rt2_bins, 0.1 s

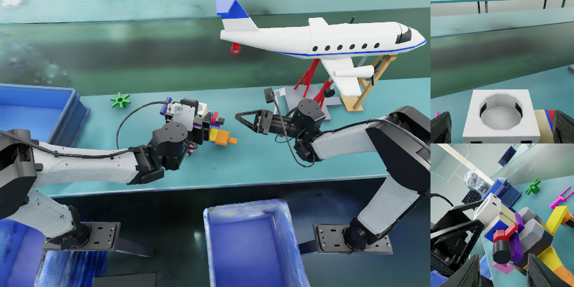R 319 -72 168, 27 96 -1, 63 -19 -76, 38. L 320 63 185, 94 -28 -18, -28 -96 2, 79. Camera -85 -3 714, 49 1 -87, 1 -100 -1

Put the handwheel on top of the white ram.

0 128 128 128 128 128 128 153 117 131 129 129 128 127 48
